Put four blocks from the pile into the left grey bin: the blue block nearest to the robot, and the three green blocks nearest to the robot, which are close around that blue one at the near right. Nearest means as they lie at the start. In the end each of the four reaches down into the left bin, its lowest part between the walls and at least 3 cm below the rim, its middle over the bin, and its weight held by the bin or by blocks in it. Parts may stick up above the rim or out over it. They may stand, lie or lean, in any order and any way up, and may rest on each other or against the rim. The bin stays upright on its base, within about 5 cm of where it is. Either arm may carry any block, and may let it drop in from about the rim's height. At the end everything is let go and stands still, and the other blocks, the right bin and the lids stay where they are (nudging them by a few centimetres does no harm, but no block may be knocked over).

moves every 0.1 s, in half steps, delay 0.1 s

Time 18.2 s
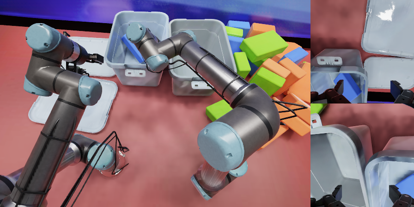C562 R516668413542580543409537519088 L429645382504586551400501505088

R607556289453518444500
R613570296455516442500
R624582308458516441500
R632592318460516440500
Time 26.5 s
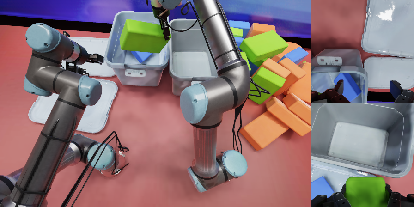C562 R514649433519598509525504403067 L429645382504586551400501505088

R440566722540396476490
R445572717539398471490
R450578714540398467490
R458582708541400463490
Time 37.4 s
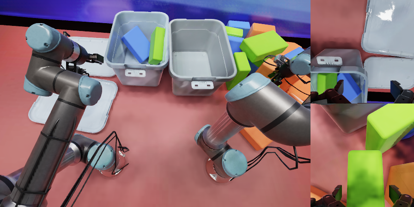C562 R659697388482598511554500584088 L429645382504586551400501505088

R492544506500500500460
R495528505500500500460
R497516503500500500460
R497510503
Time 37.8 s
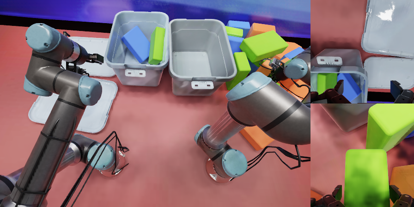C562 R658703389482598511555500584082 L429645382504586551400501505088

R499506502500500500460
R499504502500500500460
R499504502500500500460
R499502502500500500460
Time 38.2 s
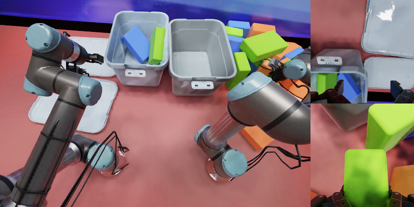C562 R658704389482598511555500584068 L429645382504586551400501505088

hold
R498490501498500499490
R494478500496502499490
R487448501493506496490
R481418501491508494490
R473378501489512489490
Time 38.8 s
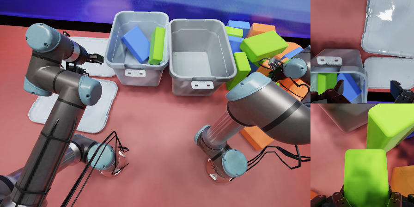C562 R657702389483598510555501583068 L429645382504586551400501505088

R466348501487516486490
R458320503484520481490
R449298505485522479490
R440286509485526477490
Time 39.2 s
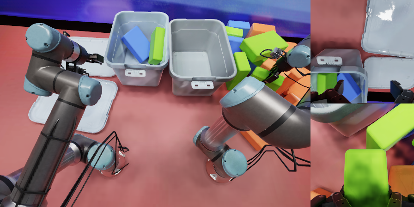C562 R653685389488599506560503580068 L429645382504586551400501505088

R432278513485526477490
R423278518490528477490
R415280525492528477490
R400288531496528478490
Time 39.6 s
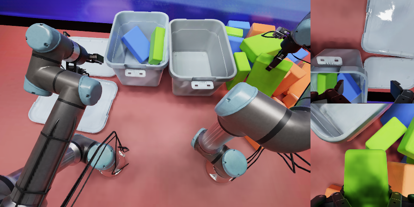C562 R646659391498600500569501572068 L429645382504586551400501505088

R390296539497530481490
R369314547500530485490
R350332555503530488490
R330358562505530495490
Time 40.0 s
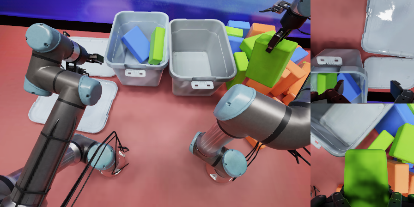C562 R633635396506600499577496563068 L429645382504586551400501505088

R314382566508528500490
R301406570509528505490
R292424572511526507490
R285442574509526511490
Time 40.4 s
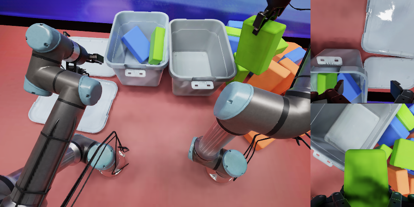C562 R611619404507600501584494553068 L429645382504586551400501505088

R281454575511526513490
R277466574511526513490
R275474574512526516490
R273484573512526516490
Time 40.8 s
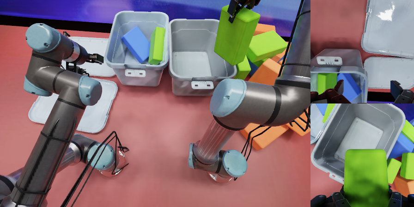C562 R585613414502600505590496544068 L429645382504586551400501505088

R274490571512526518490
R272500571512526518490
R272506571514524518490
R272518569514524518490
